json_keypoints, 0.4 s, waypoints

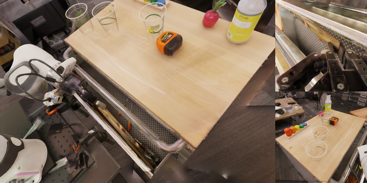R 308 -28 -74, 19 -81 -55, 1 56 -83, 13. Camera 320 -372 451, 20 46 -86, 71 -68 -20
{"arm": {"points": [285.6, 70.2, -7.9, 307.8, -36.9, -60.0, 308.0, -18.3, -87.6]}}

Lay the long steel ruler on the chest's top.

{"arm": {"points": [286.1, 69.7, -6.4, 308.2, -34.0, -63.5, 308.3, -22.7, -80.4]}}
